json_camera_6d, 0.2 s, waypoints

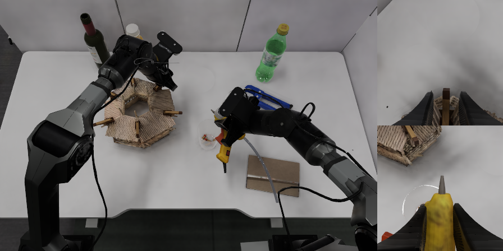R 90 -17 757, -52 -6 85, 57 -77 29, 23. L -71 -141 845, 22 12 97, 69 68 -24, 24. Camera 859, 0 -42 -91
{"right": {"position": [0.090, -0.017, 0.757], "rotation": [-0.635, -0.637, -0.437, 0.568, -0.769, 0.294], "gripper": 0.023}, "left": {"position": [-0.071, -0.141, 0.845], "rotation": [0.690, -0.721, -0.063, 0.690, 0.682, -0.241], "gripper": 0.024}}

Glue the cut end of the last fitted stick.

{"right": {"position": [0.090, -0.017, 0.757], "rotation": [-0.635, -0.637, -0.437, 0.569, -0.768, 0.293], "gripper": 0.000}, "left": {"position": [-0.071, -0.141, 0.845], "rotation": [0.690, -0.721, -0.066, 0.690, 0.683, -0.241], "gripper": 0.020}}
